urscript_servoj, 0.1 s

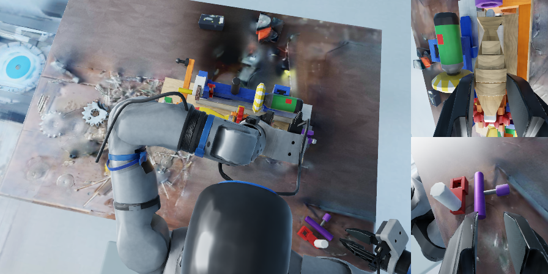R joints 9 -93 65 10 78 -55 60, 104 -242 36, 33 80 -50, 83 -50 -26, 23. L joints -124 38 -80 -22 -97 75 10, 258 -28 167, 48 -29 -83, -85 9 -53, 27. Camera -1 41 859, 31 6 -95, 19 -98 0
servoj([0.1532, -1.6152, 1.1342, 0.1729, 1.3667, -0.9635, 1.0512]) # right
rq_move(182) # right
servoj([-2.1626, 0.6709, -1.3974, -0.3781, -1.6925, 1.3018, 0.1825]) # left
rq_move(171) # left

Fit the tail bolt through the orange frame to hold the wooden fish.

servoj([0.1604, -1.5682, 1.1466, 0.2131, 1.3551, -0.9705, 1.0747]) # right
servoj([-2.1485, 0.6399, -1.4128, -0.3659, -1.6874, 1.2908, 0.2387]) # left
rq_move(213) # left
